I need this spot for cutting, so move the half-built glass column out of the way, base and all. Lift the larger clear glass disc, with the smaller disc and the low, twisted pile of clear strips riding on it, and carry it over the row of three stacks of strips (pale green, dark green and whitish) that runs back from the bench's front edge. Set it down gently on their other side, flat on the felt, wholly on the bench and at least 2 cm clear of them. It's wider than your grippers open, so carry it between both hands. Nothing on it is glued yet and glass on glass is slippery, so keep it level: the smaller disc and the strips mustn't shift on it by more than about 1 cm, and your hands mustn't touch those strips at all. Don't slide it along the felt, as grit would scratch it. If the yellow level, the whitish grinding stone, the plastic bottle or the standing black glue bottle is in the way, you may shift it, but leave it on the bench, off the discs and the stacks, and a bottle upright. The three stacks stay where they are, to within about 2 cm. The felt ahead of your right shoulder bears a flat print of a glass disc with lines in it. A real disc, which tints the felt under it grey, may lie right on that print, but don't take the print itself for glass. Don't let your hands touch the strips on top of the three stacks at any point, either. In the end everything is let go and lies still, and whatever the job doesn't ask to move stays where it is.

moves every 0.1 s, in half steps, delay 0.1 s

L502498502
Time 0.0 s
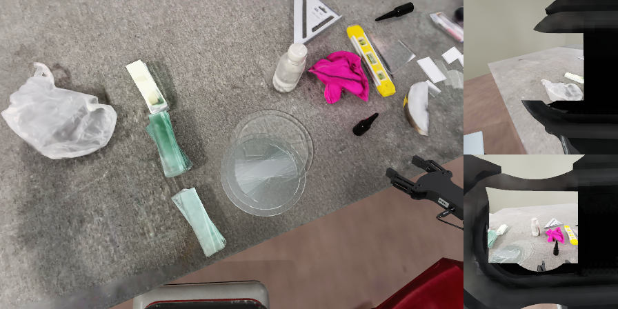C570 R599645297463558572590505542062e597623207 L393642292526558578594503467062e409625209

R498500500498500500500 L506494504498498500500
R494500500494498498500 L515488513492494501500
R492500499492496495500 L523484520486492503500
R488500499488494495500 L538476533480488505500
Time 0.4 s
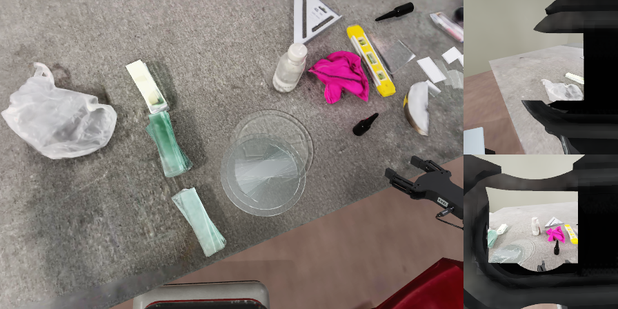C570 R598645297463560571590506543062e597623208 L395640294523561576595501470062e409625212

R484502497484494495500 L547472541474484506500
R480500499481492491500 L567470550470480506500
R478500497479490489500 L579468555464474504500e472428618
R472498498477488486500 L602466559460472501500e495406644
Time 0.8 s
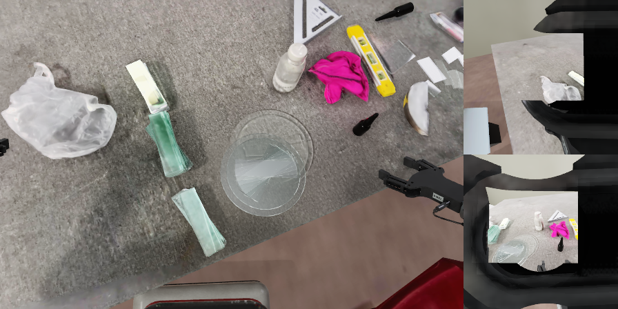C570 R594645296462570561589509545062e602619212 L408637302512577562599495486062e407618228

R470500496473488486500 L609466555460468501500
R466500498473486486500 L629470550462466496500
R466500498471484484500 L642478541464464492500
R464500498471484484500e528442562 L644484529469468490500
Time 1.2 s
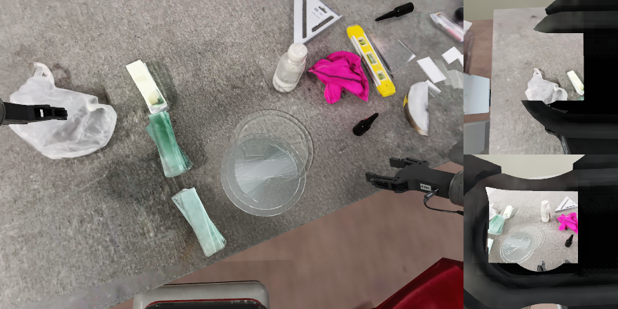C570 R587646294464584541585511551062e607612223 L432633312502593537598491516062e415599256

R462498498473484482500e522438560 L651492522473468486500
R460500497475484482500 L654502508477468486500e605450543
R456502499475484484500 L656508502481470487500e598456528
R454508499475482482500 L655512494485472487500
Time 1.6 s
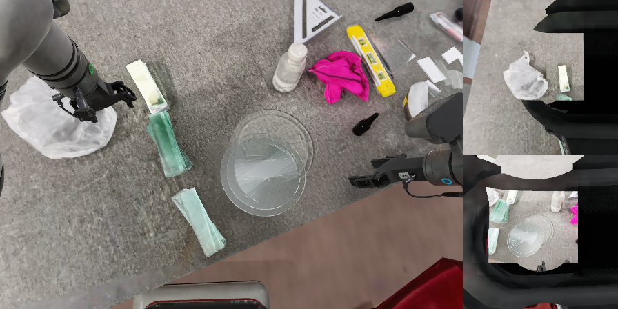C570 R577648293472595516580514558062e609600239 L466633315505599517588488547062e438586269

R450510497477480482500e481448571 L653520488489470487500
R444514496479480483500e476450565 L646532481493472490500
R444516500481480485500 L640540477493476492500
R444520502487482489500 L622552476494480496500
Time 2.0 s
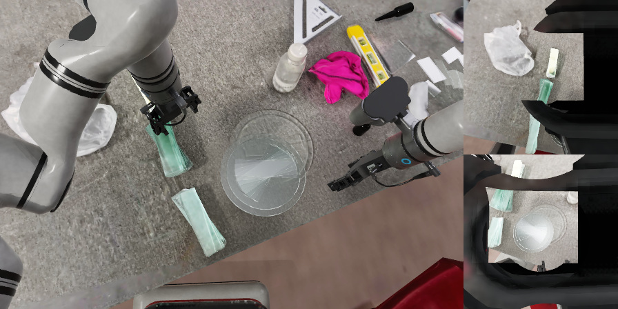C570 R567651292483599497573515566062e603594252 L495639312509599511573486567062e456584269

R448524499489484489500 L604558479498484496500
R458524495493486492500e474486528 L571564481500488498500
R464522498496488496500e485484519 L549566485500492500500
R478514501498494500500 L525558492e508518493
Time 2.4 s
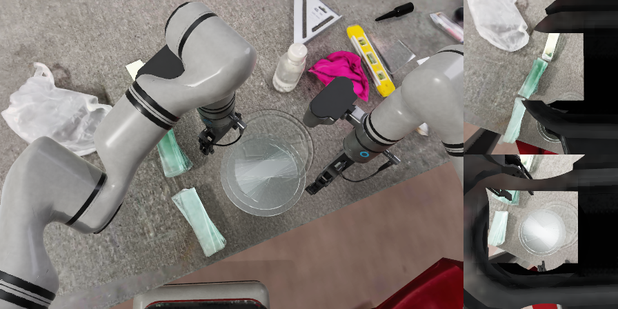C570 R558657291490599489567515573062e596592260 L511652309510599512566485574062e467588266

R482512501500496500500 L512546495e498512498
R486508499 L506526498
R492506501 L504516498
R496502502e502488502 L502508500
